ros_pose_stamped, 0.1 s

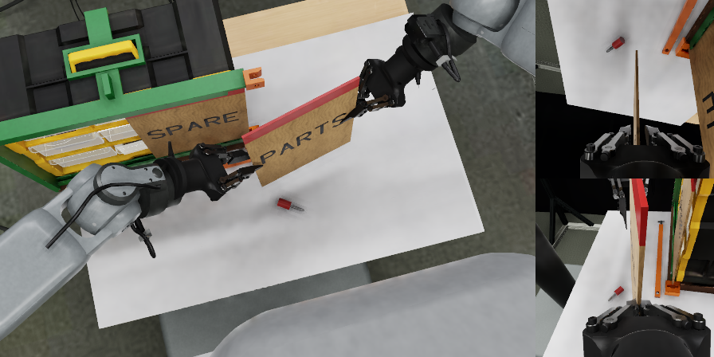R 392 -206 219, -20 64 -74, 97 21 -8, 4. L 357 -40 222, 12 -77 -63, 97 22 -8, 21. Camera 120 1 1197, 20 -5 -98, -25 -97 0
right_pose: {position: {x: 0.3923, y: -0.2056, z: 0.2190}, orientation: {x: -0.596, y: -0.717, z: -0.197, w: 0.303}}
right_gripper: {position: 0.0044}
left_pose: {position: {x: 0.3565, y: -0.0395, z: 0.2217}, orientation: {x: 0.548, y: 0.716, z: -0.296, w: 0.314}}
left_gripper: {position: 0.0212}

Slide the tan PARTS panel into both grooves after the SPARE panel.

right_pose: {position: {x: 0.3925, y: -0.2079, z: 0.2179}, orientation: {x: -0.598, y: -0.716, z: -0.197, w: 0.302}}
right_gripper: {position: 0.0000}
left_pose: {position: {x: 0.3535, y: -0.0206, z: 0.2410}, orientation: {x: 0.550, y: 0.714, z: -0.297, w: 0.316}}
left_gripper: {position: 0.0239}
